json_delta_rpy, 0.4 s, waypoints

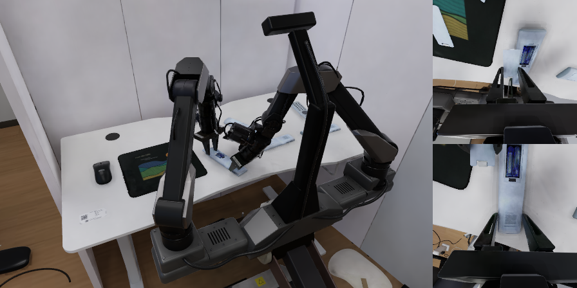R 240 40 19, 47 19 -86, 36 -93 -1, 49. L 312 108 59, -11 -5 -99, 36 -93 1, 27. Camera -472 418 694, 75 -31 -59, -39 -92 0

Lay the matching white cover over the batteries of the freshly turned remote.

{"right": {"grip": 0.39}, "left": {"position": {"x": -0.3, "y": -5.8, "z": -1.5}, "rotation": {"roll": 0.1, "pitch": -0.4, "yaw": -0.5}, "grip": 0.23}}
